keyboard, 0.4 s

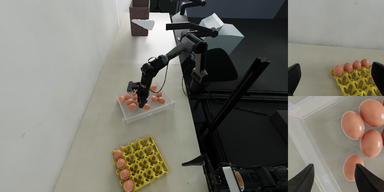R -15 622 503, -17 98 -10, 8 11 99, 54. L 149 512 83, -99 12 -3, -4 -5 100, 98. Camera 736, 0 75 67, 100 0 0

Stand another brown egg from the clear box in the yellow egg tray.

R> d6 f7 w19 k3 e6 l9
